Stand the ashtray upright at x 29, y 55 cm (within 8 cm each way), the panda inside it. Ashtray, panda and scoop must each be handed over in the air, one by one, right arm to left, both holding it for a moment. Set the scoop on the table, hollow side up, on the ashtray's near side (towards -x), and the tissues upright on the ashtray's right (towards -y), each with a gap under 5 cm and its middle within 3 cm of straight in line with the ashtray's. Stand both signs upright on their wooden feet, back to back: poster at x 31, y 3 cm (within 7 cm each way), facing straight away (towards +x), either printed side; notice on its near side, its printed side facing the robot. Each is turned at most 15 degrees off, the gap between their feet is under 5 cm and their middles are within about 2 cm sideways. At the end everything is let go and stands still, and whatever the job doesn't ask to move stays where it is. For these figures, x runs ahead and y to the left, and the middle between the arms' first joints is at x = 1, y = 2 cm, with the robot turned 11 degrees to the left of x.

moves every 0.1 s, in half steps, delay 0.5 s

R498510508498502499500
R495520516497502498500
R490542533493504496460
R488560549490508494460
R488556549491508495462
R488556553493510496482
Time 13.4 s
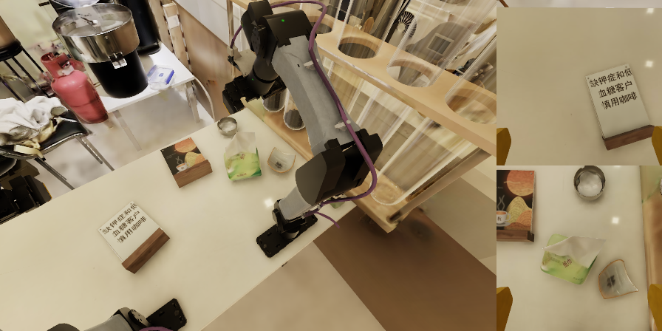C555 R501605374474589537583500556093 L387605297476589539582498557093

R487554555496510495491
R485562561494512494500
R490552550494512494500
R491554551496512495500
R491556551496512495500
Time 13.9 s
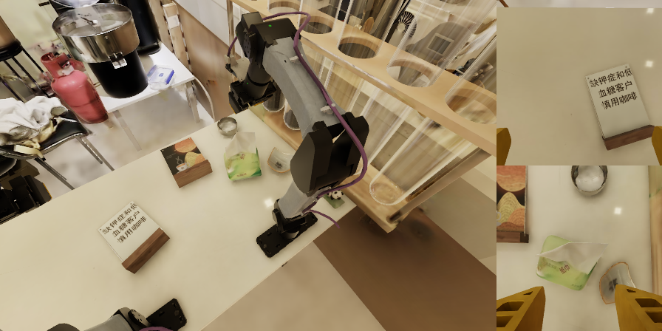C555 R499614380478593531583502555041 L387605297476589539582498557093

R488566556494512494500
R491558548496510495500
R491560548496510495500
R491558551498510496500
R487568557496510495500
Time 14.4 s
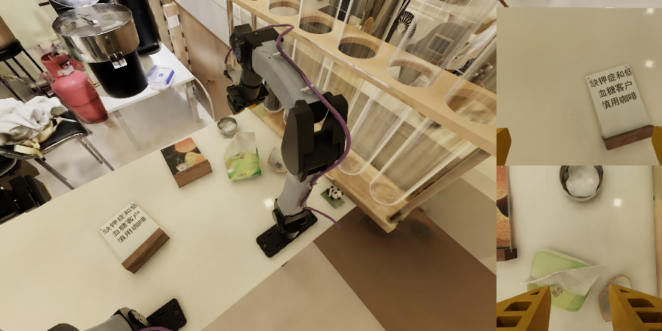C555 R496626390482595527586502551037 L387605297476589539582498557093

R491556548498510496500
R490552550499510497500
R489550554501510498500
R488560560501508498500
R489548554502508497500
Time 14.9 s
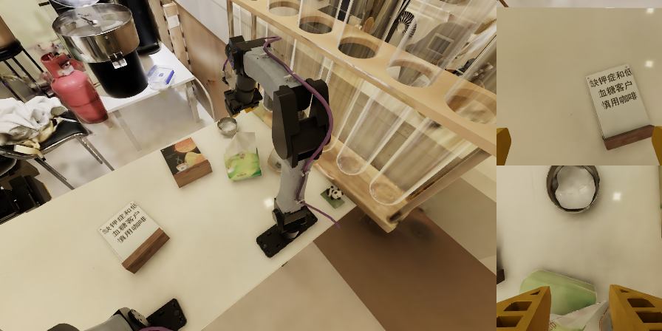C555 R493638398486596523588502548037 L387605297476589539582498557093

R490536552505508499500
R490522552507508500500
R491520551507506500500
R493522544504506500500
R497520537503506499500
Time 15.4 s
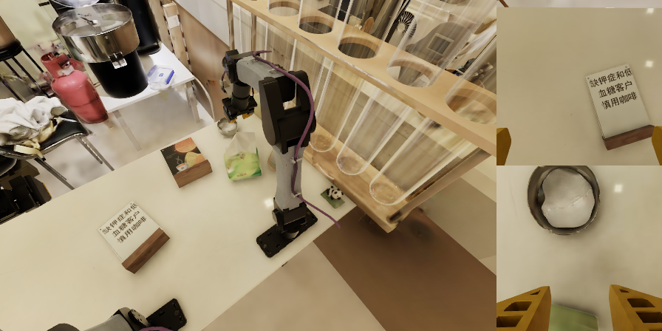C555 R491654406489598518589502546037 L387605297476589539582498557093

R498512531503506499500
R499508530503506499500
R501506526503506499500
R501508526503506499500
R501510526
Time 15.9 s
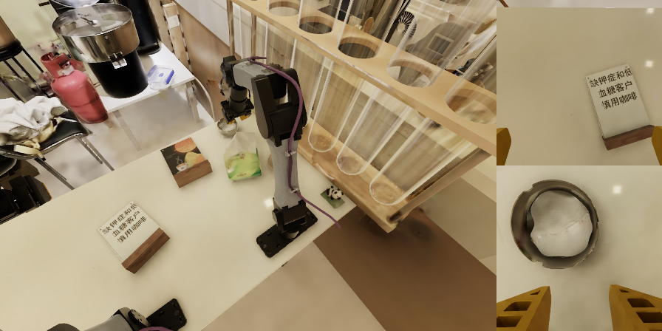C555 R489660412489598519589501545037 L387605297476589539582498557093

R501510526
R503506523
R503500518
R504496516
R504496514
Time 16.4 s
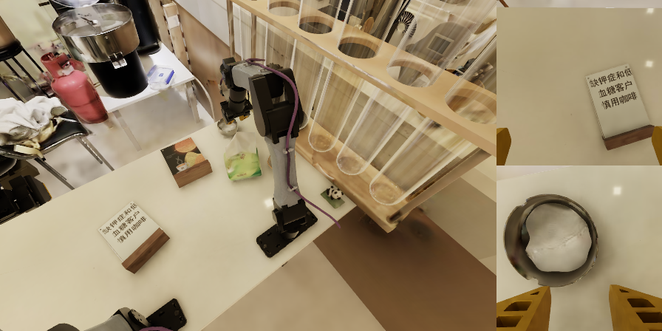C555 R488663415489598519590501544037 L387605297476589539582498557093

R504496514
R504498514
R506498510
R504500505
hold
hold
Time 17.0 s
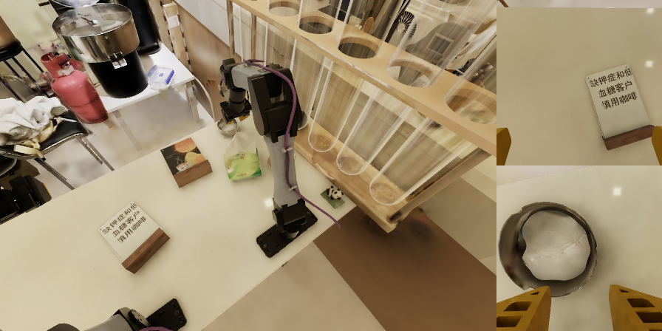C555 R488664416489597520590501544037 L387605297476589539582498557093

hold
hold
hold
hold
hold
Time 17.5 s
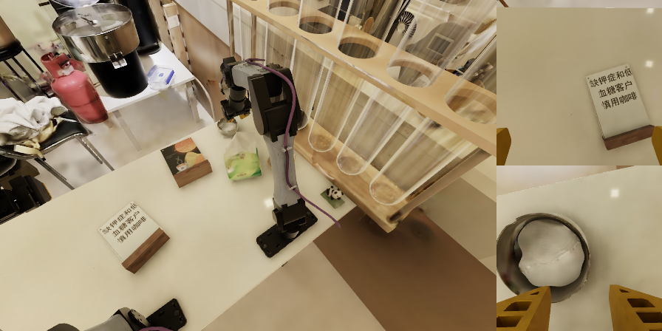C555 R488664418490597521591500542037 L387605297476589539582498557093

hold
R499508502
R497514505
R496528511499498497500
R495534513
R494532515
R493524517
R492518518506498501500
R492516518506498501500
R493518517506498501500
R494516515506498501500
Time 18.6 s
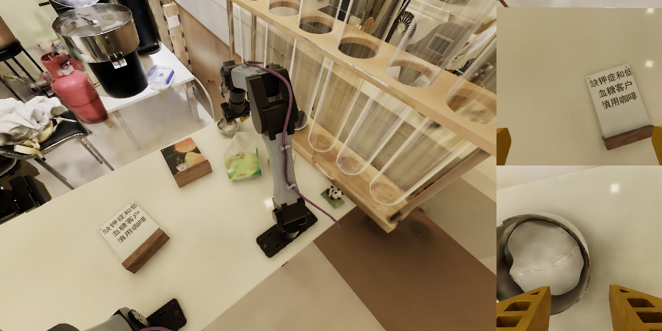C555 R488669418492598518591500542037 L387605297476589539582498557093

R494514515506498501500
R495516513
R495514509
R496510507
R497506505
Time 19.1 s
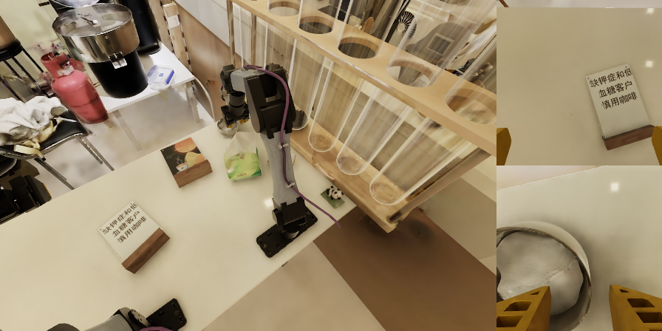C555 R488673420492598518591500542037 L387605297476589539582498557093

R497504505
R497504505
R496504502
R498504503
R500506500
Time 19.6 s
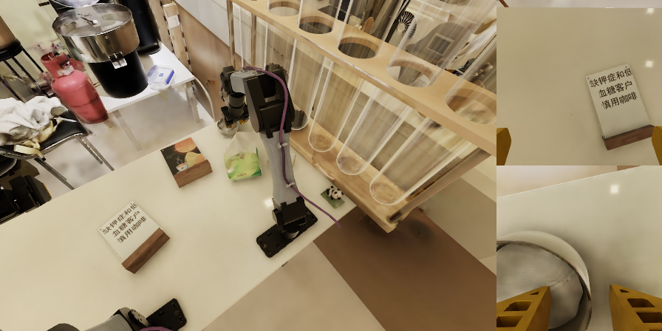C555 R487674421492598519591500542037 L387605297476589539582498557093

R501506498500500500463
R501506494498500499463
R501506494498500499486
R502506492
R504506493
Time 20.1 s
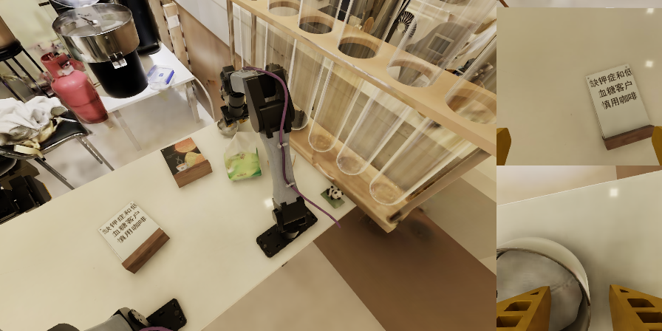C555 R487674422491597521591499542037 L387605297476589539582498557093

R502506492
R502506492
R502506492
R502506492
R502506492
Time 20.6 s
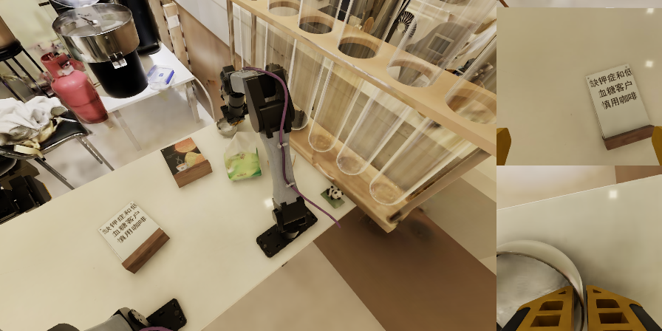C555 R487674423491597522591499541005 L387605297476589539582498557093

R502506492
R502506492
R502506492
R502506492
R504506493
R504506493
R502506492
R502506492
R502498492 L507506508502504501500
R502488492 L512512519506508501500
R498470487496498500496 L528526539512516503500
R494452483496496500496 L540530558519524507500
R493448484 L536514553521522508500
R478436474498490503496 L537508561528522507500
R462426466501484505496 L536510569531524506500
R450416459502478508496 L547522574531528506500
R439412446503472511496 L547520578532528505500
R433414436501468514496 L545516577534528506500
R430424425498464515496 L543512578535528507500
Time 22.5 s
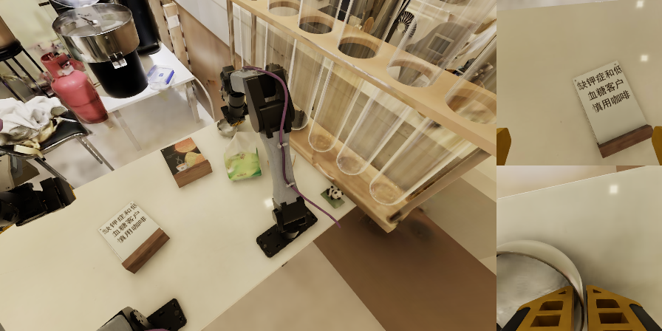C555 R488674421492598518591499542005 L393613304479587544588497547093

R446442434495470513496 L533500563532522505500
R447448432495470513496 L534498561532522505500
R444450428495470513496 L539500564534524506500
R436444419494466515496 L550510569532528505500
R441442431495470516496 L542504559528524504500
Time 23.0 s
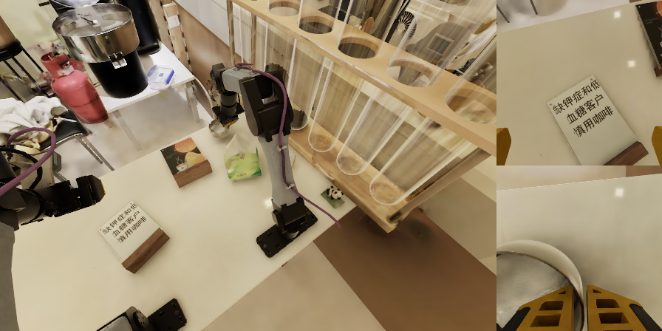C555 R478666413488598517584501554005 L402623315487582556595494530093

R441440431495470516496 L539498560529524505500
R444444426494470515496 L542502564532526505500
R438444415492466514496 L551516567530532504500
R446446425494470515496 L543512557526528503500
R446444425494470515496 L541510561528528504500
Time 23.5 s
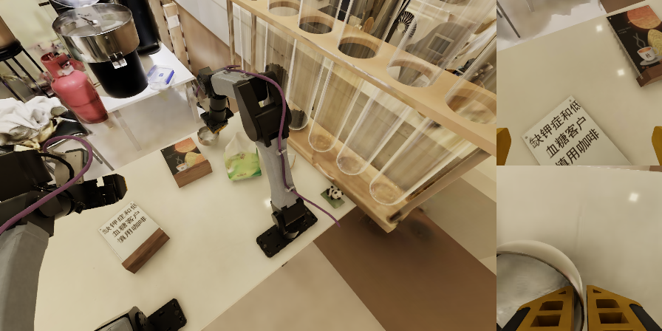C555 R469665403483598511575505566005 L409629324494575565598493518093

R446442425493470517496 L546510564528530507500
R440440416493466517496 L556518567528534507500
R445440427493470517496 L546512557525530505500
R446438429493472517496 L544508556526530506500
R450434439494474518496 L542506555528530507500
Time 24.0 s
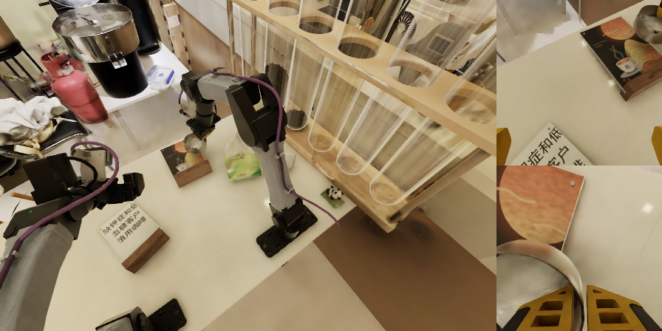C555 R457662391477597504561511578005 L416634333502567574600493503093

R450430443496474519496 L548510553526530506500
R450432448496476519496 L543508546523528504500
R461436459497482517496 L533498535520522505500
R469440466496484514496 L529492530520520505500
R474444469497486512496 L529496526519520504500
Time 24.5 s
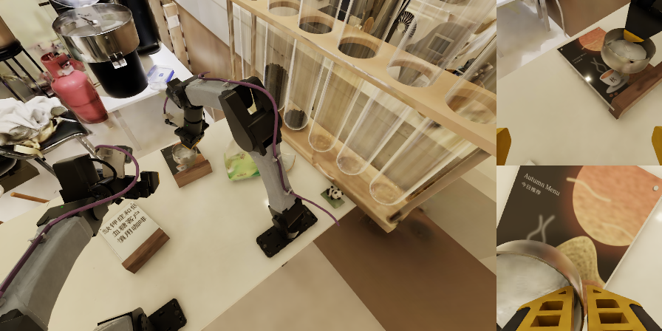C555 R449661381475597496549516586005 L423640342511560579599495489093

R476446470497486512496 L530502524514518504500
R476450470496488511496 L527506521512518503500
R478450471496488511496 L528504519512518503500
R477450473495488513496 L527502518512516503500
R480456475496490511496 L525502512511514502500
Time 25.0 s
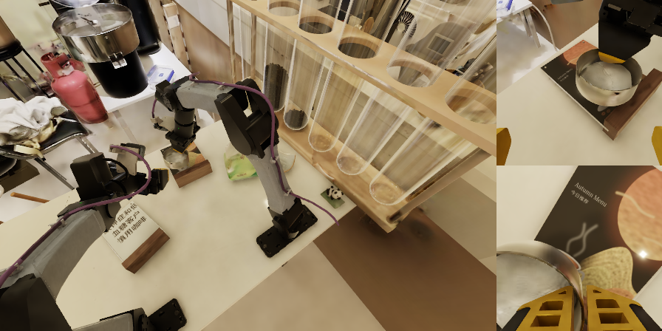C555 R443658374472596492539518590005 L428643349519553582598499478093

R484458477496490511496 L523500509511514502500
R484458479496492511496 L520502509508514502500
R486458480497492510496 L518500508508512502500
R485458482497492510496 L518500506506510501500
R485458482497492510496 L516496505508510502500
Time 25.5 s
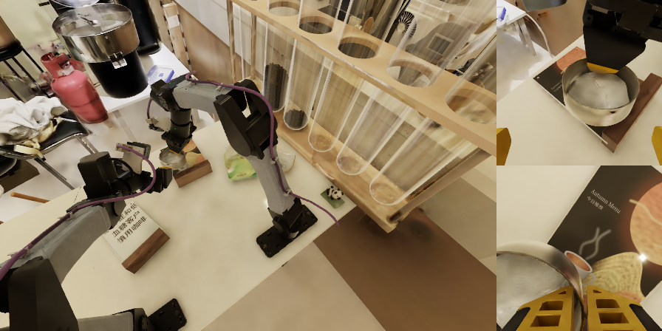C555 R441657372472595491536519591005 L430645352523551583596500474093

R488464484497494510496 L517496503506510501500
R495474488499496506496 L517498503506510501500
R500482493 L517498503506510501500
R499482497 L513500501504508500500
R498486499 L509502501
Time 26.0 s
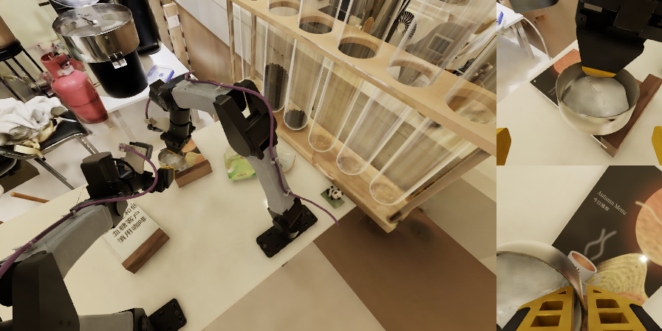C555 R439655371470595490534520592005 L431645353524550583596501472093

R499490502 L504500500
R498496503
hold
hold
R499504502
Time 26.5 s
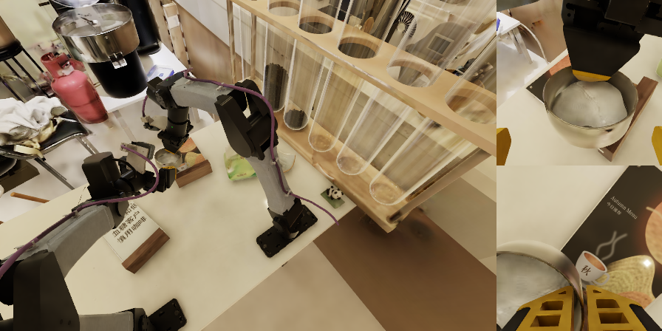C555 R439652369468594488531523592005 L433645353527548584595502468093

R501504503
R501504503
R501504503
R499504502
R501504503
R501504503
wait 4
R502504501
R502504501
R502504501 L503502506
L507502511498498503500
L513506526
L510502534501496505500
L502494540503494506500
L495480544509492508500
L493472544512494507500
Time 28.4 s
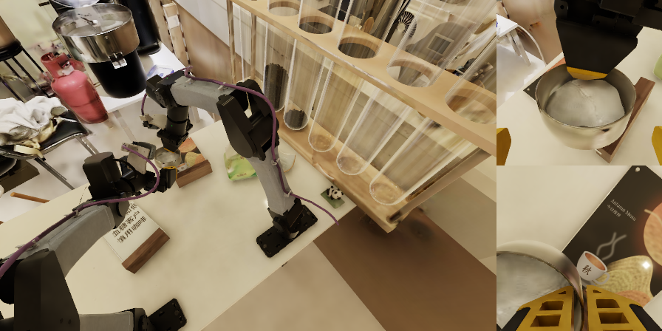C555 R438651369468594488531522592005 L434645353529548583594502467093

L496472542511494504500
L497472540511496504500
L498470538511496504500
R499502497 L499472537511496502500
R499502497 L499472537511496502500
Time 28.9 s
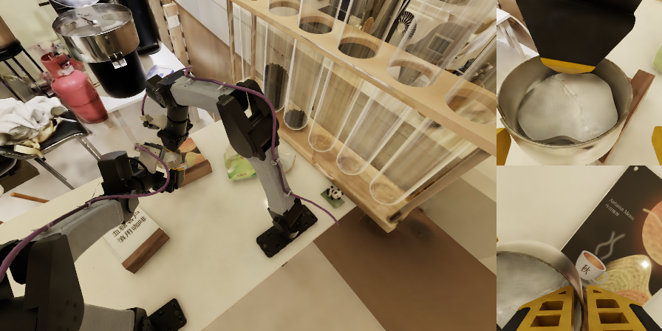C555 R439652370468594489531521593005 L437651355528552580594502466093

R498502496 L498472531511496502500
L497470526512496500500
L496468523510496499500
L496468523510496499500
L497470521510498499500
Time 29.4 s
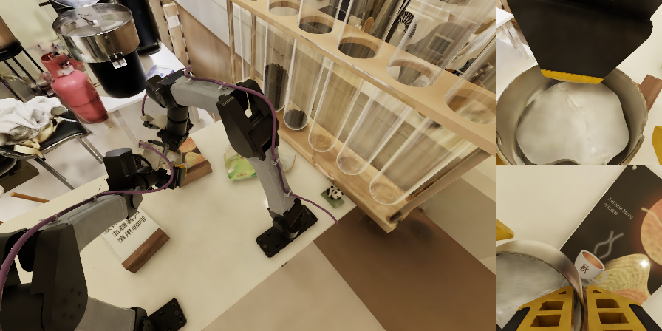C555 R439652370469594489532521593005 L438652359527553581594504466093

L497470521510498499500
L496472519507498500500
L495482513
L496492507
hold
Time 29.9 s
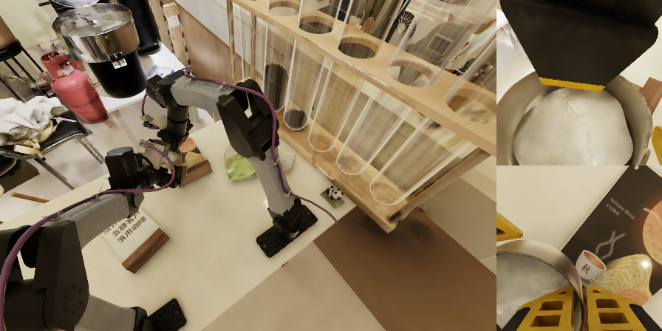C555 R439651369468594488531522592005 L438652360526552581594505467093

L497504498500498500463
L497504498500498500463
L499502497500500500476
L499502497500498500476
L499502497500498500476
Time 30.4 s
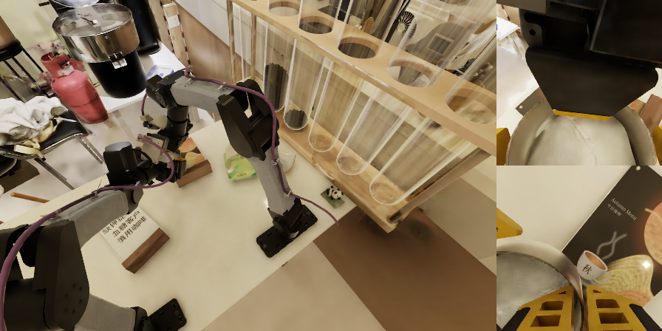C555 R438651369468594488531522592005 L438648363526549583594506467093

hold
hold
hold
hold
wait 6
R501500503500502500514
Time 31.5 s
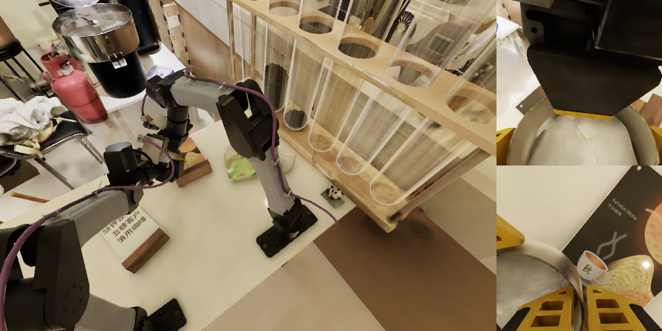C555 R438652369468594488531522593005 L438648363525549584595506468082

R502500501500502500513
R502498501497502501510 L500500500
R504498500
R509488501490498501500
R512478500484496504500
R526458499483494506500 L497494494
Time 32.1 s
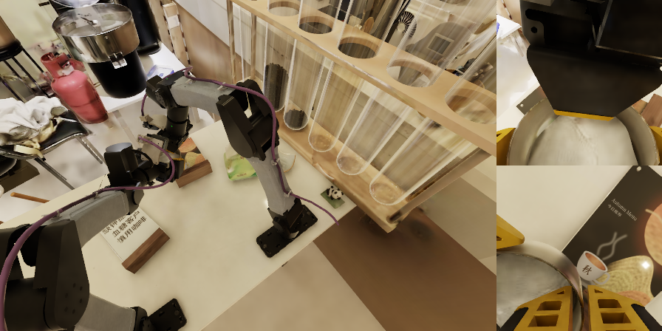C555 R438652369467594489531522593016 L438648363525549584595505469082

R542438499482492508500 L494492487
R565434487491490504500 L478492474502496501490
R581432480501490503500 L464492463502490501490
R590434481509492501500 L455490458503486502490
R599438477514492499517 L434490462505480503490
R598450474520492498517 L425492461508476502490
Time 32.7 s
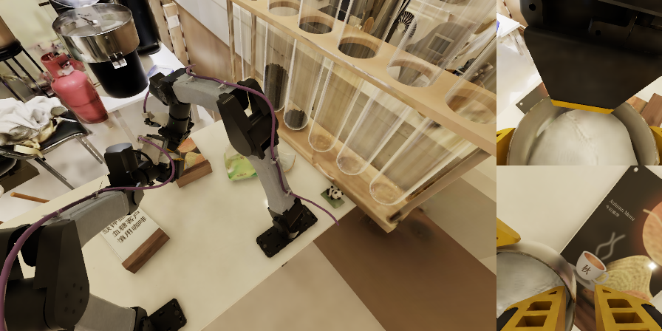C555 R440650371465592483531529591016 L438648363525549584595505469082

R603466470521492496509 L416494461510472503490
R582472478518492497500 L433488472510478503490
R579474488522492501500 L431486476511476502490
R582478490525492501500 L423484474512474503490
R596484486525492501500 L412492465512468503490
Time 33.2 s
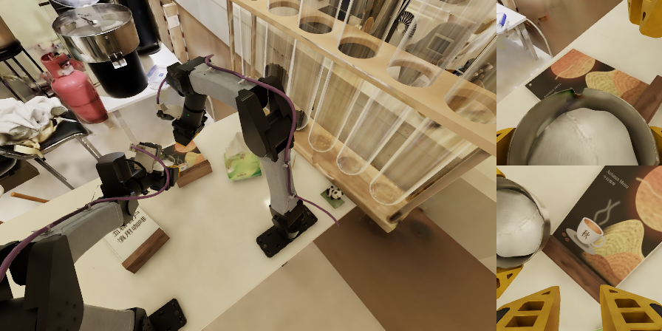C555 R452643369464592483530528591028 L432650355520550584597504474082

R575476495526492503500 L427490471511474502490
R571482497529492503500 L427488474512474503490
R575490498529492503500 L422486471512472503490
R589498494530494501500 L410488464512468503490
R573492498527494502500 L427486471512474503490
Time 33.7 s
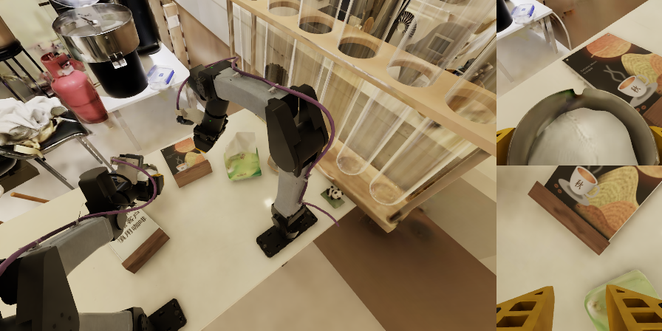C555 R469641364467594490531521593032 L419653348506549587599505490082

R567496500530492501500 L427486471512474503490
R571504502531492499500 L425488470512474503490
R584512498532496497500 L411494462511468504490
R566504501527494497500 L428494469510474503490
R562508504530494496500 L428500469508474502490
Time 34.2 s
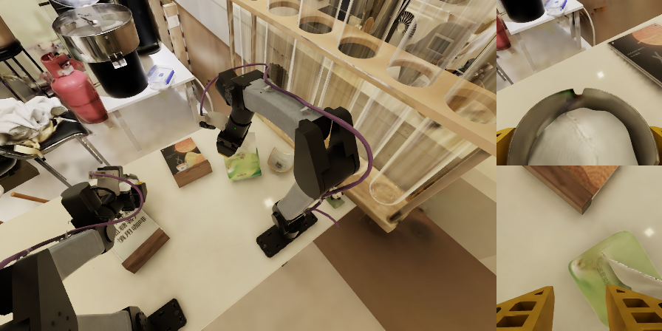C555 R487641361466594503532509594032 L403656340489548587599505510082

R564518505530496496500 L425508466506474501490
R578530501531500495500 L411516458505468499490
R559516502529496494500 L429516463504474500490
R552520507531496495500 L431512464506474501490
R552530510534496494500 L426510464506474501490
